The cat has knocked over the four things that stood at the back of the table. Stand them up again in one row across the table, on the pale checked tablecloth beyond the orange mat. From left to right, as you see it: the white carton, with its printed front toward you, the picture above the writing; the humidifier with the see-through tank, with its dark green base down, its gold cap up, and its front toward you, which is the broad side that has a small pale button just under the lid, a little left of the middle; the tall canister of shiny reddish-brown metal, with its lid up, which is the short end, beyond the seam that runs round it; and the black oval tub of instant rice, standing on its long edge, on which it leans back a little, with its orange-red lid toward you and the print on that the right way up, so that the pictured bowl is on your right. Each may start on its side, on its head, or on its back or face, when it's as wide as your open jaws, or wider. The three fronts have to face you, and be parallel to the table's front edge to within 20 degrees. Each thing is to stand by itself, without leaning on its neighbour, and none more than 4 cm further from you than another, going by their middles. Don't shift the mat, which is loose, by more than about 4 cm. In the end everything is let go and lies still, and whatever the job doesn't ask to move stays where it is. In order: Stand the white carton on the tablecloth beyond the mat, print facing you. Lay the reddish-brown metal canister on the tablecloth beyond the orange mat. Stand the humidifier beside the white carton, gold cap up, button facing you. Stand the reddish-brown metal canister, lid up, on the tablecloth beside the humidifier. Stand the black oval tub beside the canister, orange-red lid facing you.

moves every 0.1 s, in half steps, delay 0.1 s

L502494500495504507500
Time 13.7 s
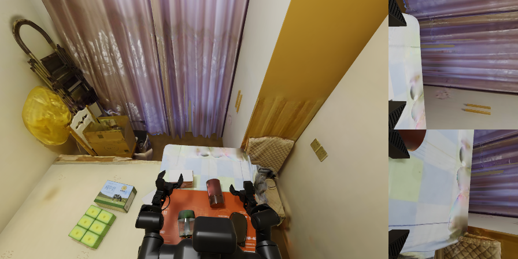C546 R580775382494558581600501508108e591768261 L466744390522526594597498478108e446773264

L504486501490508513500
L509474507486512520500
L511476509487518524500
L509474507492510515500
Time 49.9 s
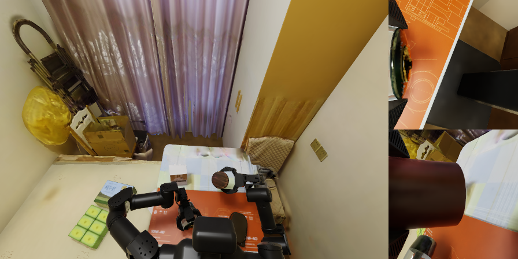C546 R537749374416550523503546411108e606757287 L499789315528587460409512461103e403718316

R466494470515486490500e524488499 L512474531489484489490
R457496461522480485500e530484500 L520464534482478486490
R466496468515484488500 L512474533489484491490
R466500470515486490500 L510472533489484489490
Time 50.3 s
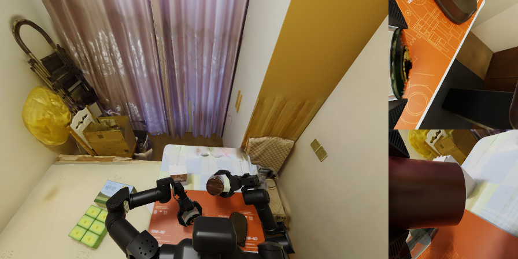C546 R529747366418554519518556419108e609755288 L502783321540580456416514448103e402718315

R457502463522480485500 L517460536482478484490
R466500470515484490500e521484507 L510474533489484489490
R466502472515486490500e525478509 L510474533489484489490
R459510463522482483500 L517462540480478484490
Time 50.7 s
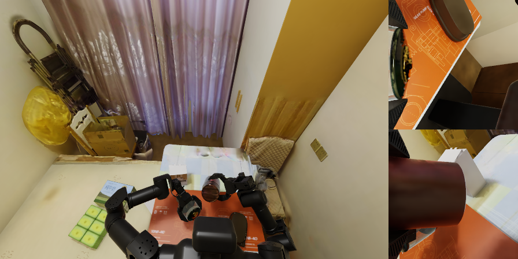C546 R522747360420558516531562429108e611753289 L504778327552572453424514436103e402718314

R466506468515484490500 L510472533489484489490e499512494
R468510472515484490500 L508474535489484489490e499512494
R460518467520480485500e516478518 L515462540482478484490
R466510470515484492500e522476515 L508472533489484489490
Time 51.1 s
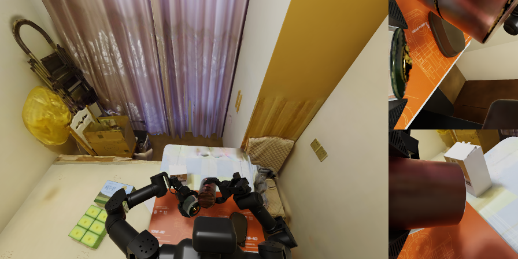C546 R515749353424564515545567442108e613751291 L507773333564561453434511425103e402720314

R477518475513486490500 L507476523495490493490
R475526479515488490500 L506476519495492493490
R473526477513488490500 L506478519495492493490
R480518482507490493500e512482513 L506478515495494493490
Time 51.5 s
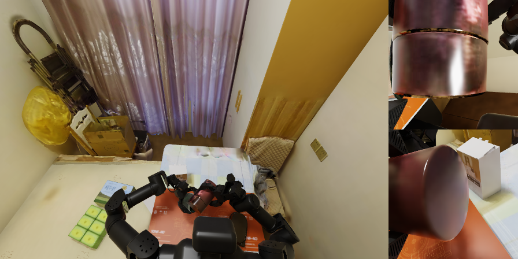C546 R509753348428568514556569454108e615748293 L508770338570555455441509420103e402720313

R484518488506492497500e518478512 L505482509497496494490
R493522493505494495500 L507482505
R495526493503496496500 L506482503
R495526491501496496500 L508478503503502494490
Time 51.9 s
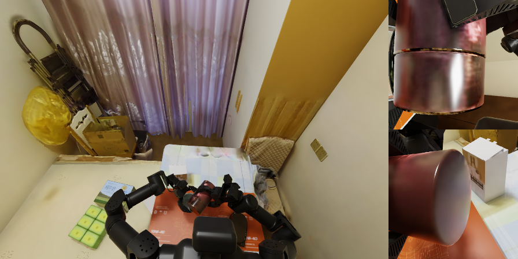C546 R506755347428568514560571462108e617745295 L507770339571554455444507418103e402721313

R497528490500496496500e510490501 L510476503503502494490
R497530488500496496500e510490503 L512474502503502494490
R497532488499496494500 L514472502503502492490
R499530488497496494500 L514470502503502492490
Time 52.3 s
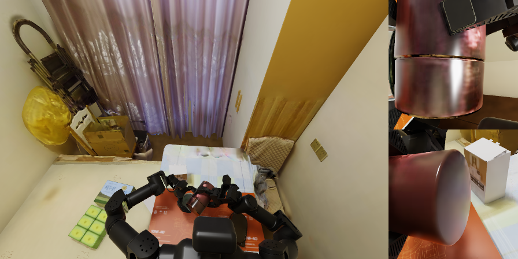C546 R505757346429568515561571465108e618744295 L506772339571555456444506418103e402721313

R501524490496498497500 L516466502503502490490
R501522492 L516464502503502490490
R501522492 L516464502503502490490
R501522492 L516464502503502490490
R501522492 L516464502503502490490
R501522492 L516464502503502490490
R501522492 L516464502503502490490
R501522492 L516464502503502490490
R501522492 L516464502503502490490
R501522492 L516464502503502490490
R501520492 L516464502503502490490
R501520492 L516464502503502490490
R501522492 L516464502503502490490
R503522492 L516468502503502492490
R503522492 L516468502503502492490
R503522492 L514468502503502492490
R503522492 L514468502503502492490
R503522492 L514468502503502492490
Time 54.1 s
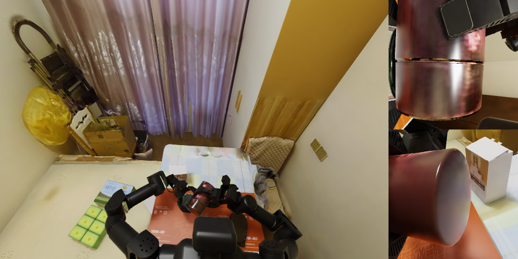C546 R505757346429569515562571466108e618744295 L506772339571555456444506418103e402721313

R503520492 L514468502503502492490
R503520492 L514470502503502492490
R503522492 L514470502503502492490
R503522492 L514470502503502492490
R503522492 L514470502503502492490
R503522492 L514470502503502492490
R503522492 L514470502503502492490
R509510491496500497460 L514470502503502492490
R517500490496500497460 L514470502503502492490
R527486493496500497460 L512474502503502494490
R534474496 L506480503
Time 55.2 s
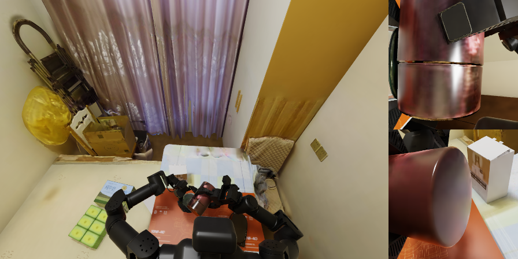C546 R507756344429569513562570466108e620743295 L508769339572553455443508418103e402721313

R542454499 L500492502
R546436500 L496506500
R531444520495510509490 L494512501
R515462538486520514490 L494512501
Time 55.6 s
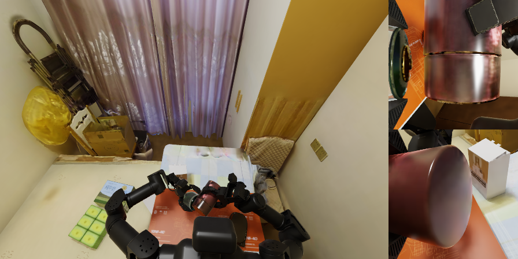C546 R515747343430570511563569463108e624739295 L509766339573552455443511419103e402720314

R509480553478524517490 L494512501
R507486560476524519490 L494512501
R508492567476526519490 L494512501
R509494569476524521490e460540501 L496508499
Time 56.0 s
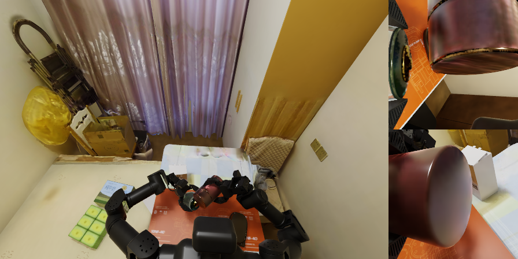C546 R517743352424563512547568444108e622741295 L509767339573552456443510419103e402721314

R509498571476524521490e448548500 L496506499
R509504571474526521490 L498506498
R511506571474524519490 L498504498
R511508571474524519490e446532507 L498504500
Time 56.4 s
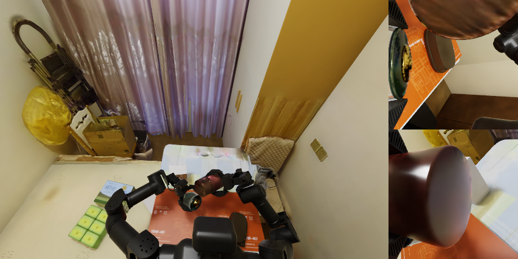C546 R518743366418555515528561426108e614747296 L509767339573552456443510418103e402721314

R509510573476526519490e436538508 L498504500
R507512570476524521490 L498504500
R511518569474524521490 L498504498
R511520571474524519490e445520511 L498504498
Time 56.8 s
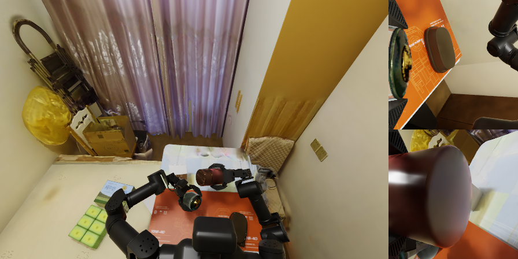C546 R520746380414546520506549413108e604752298 L509767340573552456443510418103e402721314

R509524569476524519490e439520512 L498504498
R506526568476524521490 L498504498
R507518541485514512490
R507522539485514512490
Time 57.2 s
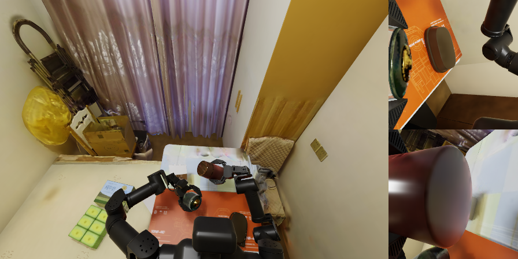C546 R522751393412539526487533407108e595755300 L509767339573552455443510418103e402721313

R507530554482518516490
R507530541485514510490e467506508
R504532536485514510490e465506506
R503540544484516514490
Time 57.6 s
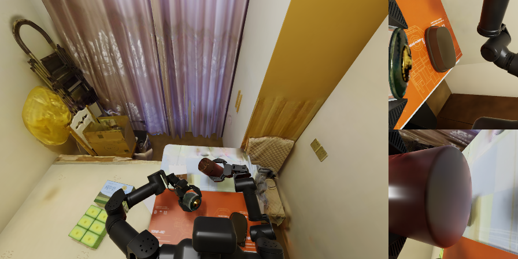C546 R523756401412535531475522406108e590756301 L509767339573552455443510418103e402721313

R507546539483516512490
R506546532487512512490
R503550526489510511490
R503552522489510507490
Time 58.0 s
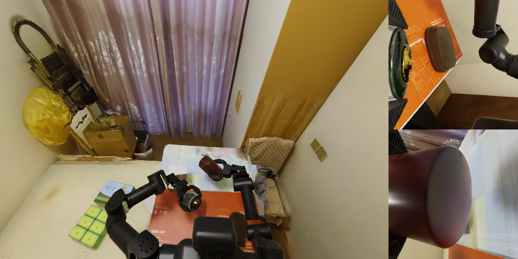C546 R524766408412531536465510407108e586756302 L508767339573553455443510418103e402721313

R500542516491508507490
R499524510495504505490e478502501
R501520506496504502490e480502500
R499516504
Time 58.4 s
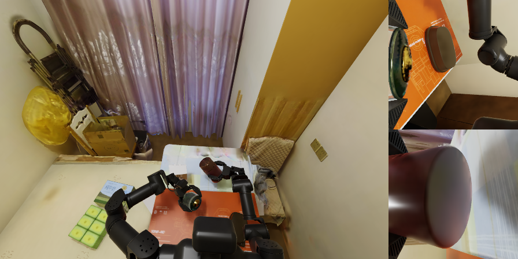C546 R525774411413530539460503408108e583757302 L508767339573553455443510418103e402721313

R500522502498502502490
R500520502
R498516502
R498514502498502502490
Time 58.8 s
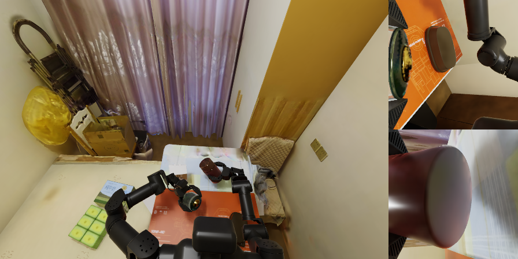C546 R525777412413530539459502409108e582757302 L508767339573553455443510418103e402721313

R498514502
R498512502
R498508500
hold
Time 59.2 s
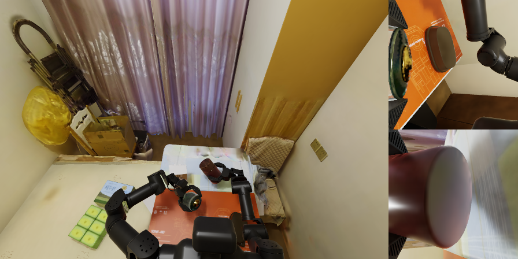C546 R525780412413530540459500409108e581757302 L508767339573553455443510418103e402721313

hold
hold
R496508502
R497516504
R496520502
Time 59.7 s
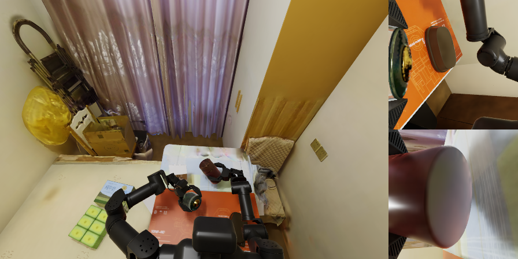C546 R525781412413529540458501409108e581757302 L508767339573553455443510418103e402721313

R498516502
R498512500
R498510500
R498508500500500500507
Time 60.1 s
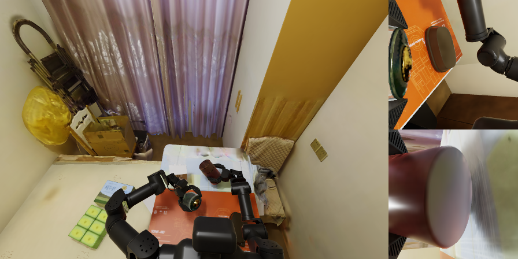C546 R525784412413529540458500409108e581757302 L508767339573553455443510418103e402721313

R498508500
R498510500
R500512500
R504510498
